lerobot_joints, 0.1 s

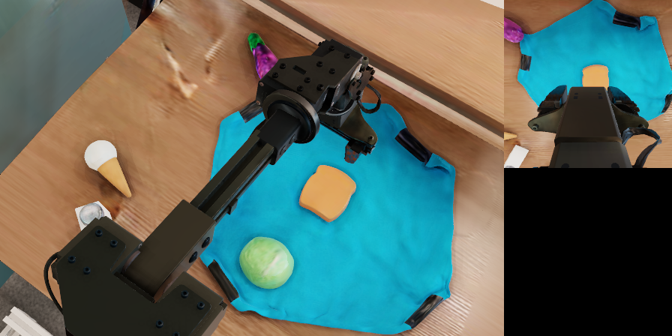R joints 3 16 -3 -2 71 1, 378 15 118, 8 -3 -100, 3 -100 4, 56. Camera 85 -104 754, 31 24 -92, 61 -79 0
{"j1.pos": 2.7, "j2.pos": 16.0, "j3.pos": -3.4, "j4.pos": -1.6, "j5.pos": 71.0, "j6.pos": 1.0, "grip.pos": 100}

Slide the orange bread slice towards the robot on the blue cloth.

{"j1.pos": 2.3, "j2.pos": 17.7, "j3.pos": -3.7, "j4.pos": -1.4, "j5.pos": 70.1, "j6.pos": -0.6, "grip.pos": 73}
